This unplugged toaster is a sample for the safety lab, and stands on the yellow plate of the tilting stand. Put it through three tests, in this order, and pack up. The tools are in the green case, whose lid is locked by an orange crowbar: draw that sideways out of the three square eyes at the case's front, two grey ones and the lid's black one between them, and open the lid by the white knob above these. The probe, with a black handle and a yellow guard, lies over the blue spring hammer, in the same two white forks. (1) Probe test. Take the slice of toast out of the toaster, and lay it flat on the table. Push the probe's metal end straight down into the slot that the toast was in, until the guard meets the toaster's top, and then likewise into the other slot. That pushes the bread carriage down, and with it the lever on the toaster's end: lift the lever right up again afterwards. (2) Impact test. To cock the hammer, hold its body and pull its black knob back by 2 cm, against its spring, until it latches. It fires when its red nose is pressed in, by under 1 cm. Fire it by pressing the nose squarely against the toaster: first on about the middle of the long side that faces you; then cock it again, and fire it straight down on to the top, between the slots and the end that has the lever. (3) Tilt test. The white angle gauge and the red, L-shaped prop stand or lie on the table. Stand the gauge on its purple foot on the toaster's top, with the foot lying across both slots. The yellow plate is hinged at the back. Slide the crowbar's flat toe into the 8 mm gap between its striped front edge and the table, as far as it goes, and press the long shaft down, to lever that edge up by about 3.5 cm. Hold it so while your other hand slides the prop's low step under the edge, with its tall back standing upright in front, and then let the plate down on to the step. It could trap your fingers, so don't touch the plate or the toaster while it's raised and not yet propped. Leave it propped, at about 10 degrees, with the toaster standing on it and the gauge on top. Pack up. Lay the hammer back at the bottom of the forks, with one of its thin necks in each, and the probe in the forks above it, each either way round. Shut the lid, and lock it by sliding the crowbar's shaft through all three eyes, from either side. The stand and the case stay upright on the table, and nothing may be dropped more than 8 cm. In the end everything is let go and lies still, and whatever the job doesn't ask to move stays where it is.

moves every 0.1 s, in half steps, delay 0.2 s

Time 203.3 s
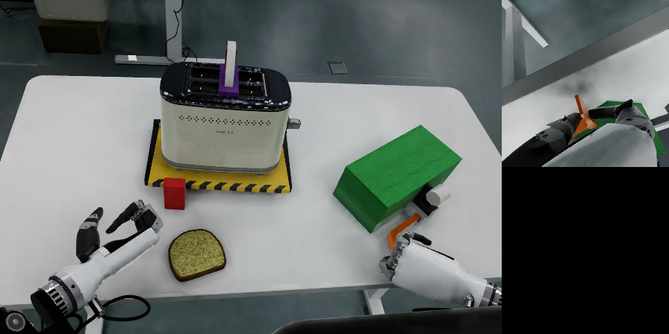C551 R590664338495573568407472523006e652622245 L469640342477518596597498524052e432592238

hold
R502492500500500500517
R506484501500500500517
R505480489500500500509
R503480478
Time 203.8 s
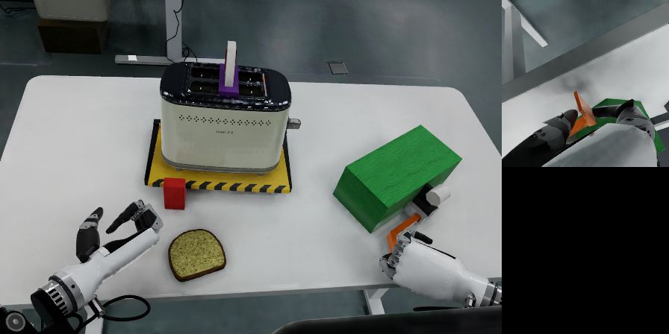C551 R591662338495573568407472523019e652621244 L469640342477518596597498524052e432592238

R500466454504496499500
R498452435510490497500
R494464437511488495500
R496478449509490495500e525448475
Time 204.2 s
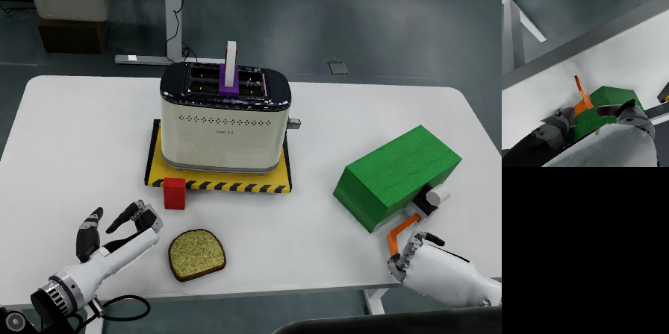C551 R591653331493569572406471518020e655615239 L469640342477518596597498524052e432592238

R499490474504494499500e523464493
R502504488
R501504496
hold
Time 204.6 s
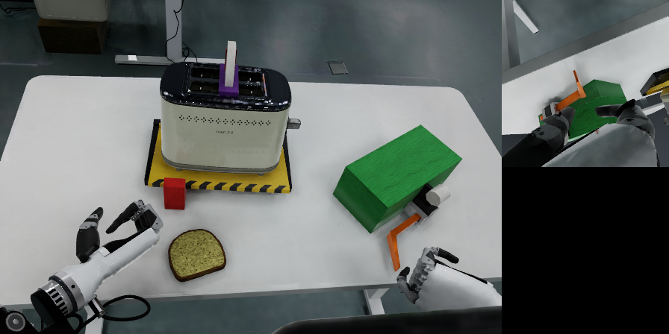C551 R590650325490566575405472513020e658609235 L469640342477518596597498524052e432592238

hold
hold
hold
hold
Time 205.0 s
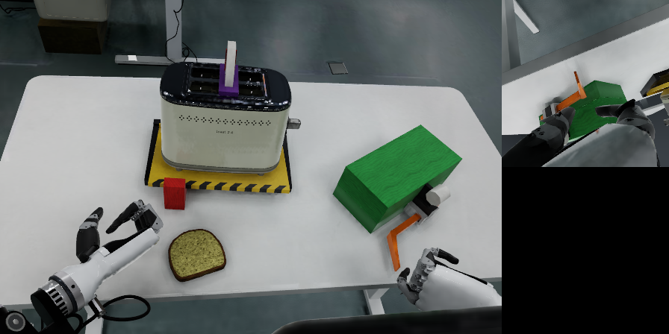C551 R590650325490566575405472513020e658608235 L469640342477518596597498524052e432592238

hold
hold
hold
hold
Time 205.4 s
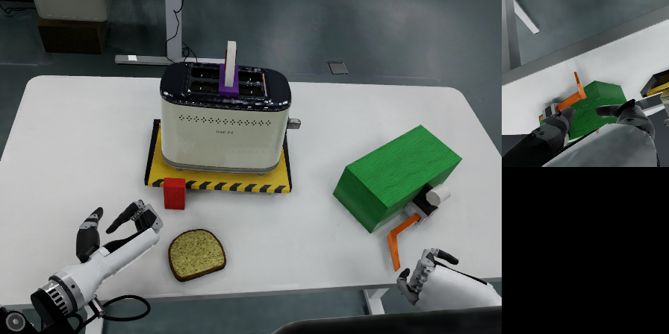C551 R590650324490566575405472513020e658608235 L469640342477518596597498524052e432592238

hold
hold
hold
hold
